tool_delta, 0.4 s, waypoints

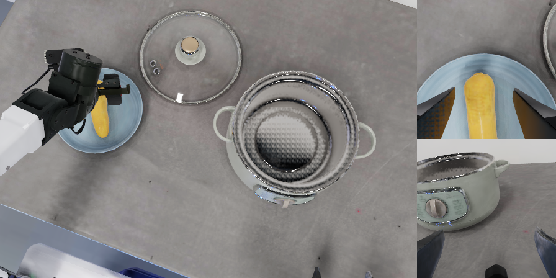R 232 685 -73, 8 22 97, 98 14 -11, 88. L -242 724 298, -8 83 56, 100 4 8, 58. Camera 804, 0 97 25, 100 0 0

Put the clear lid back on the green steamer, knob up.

R500500500 L535564484481509521501
